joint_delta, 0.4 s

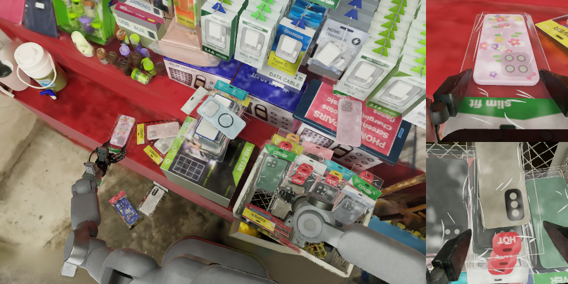R joints -109 -38 81 137 -13 3 -67, 368 -158 395, 40 -1 -92, 3 100 0, 88. L joints 60 -50 -31 -33 -36 -21 34, 443 644 12, 89 3 -45, 3 -100 0, 81. Camera 137 60 1392, 31 9 -95, 29 -96 0

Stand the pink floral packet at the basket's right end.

R501498502499502502500501 L506500499491499501496459
